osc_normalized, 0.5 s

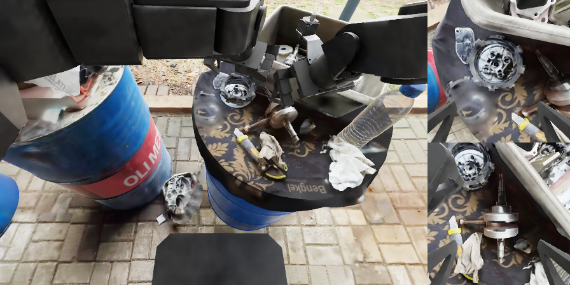R 527 -156 138, 39 13 -91, 31 -95 0, 98. L 606 -34 118, 26 -8 -96, -38 -93 -2, 99. Base. Camera 219 25 449, 50 0 -87, 0 -100 0

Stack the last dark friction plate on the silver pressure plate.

[0.000, 0.000, 0.000, 0.000, 0.000, 0.000, -1.00, -0.001, 0.030, -0.010, 0.000, 0.012, 0.012, -0.99, 0.000, 0.000, 0.000]
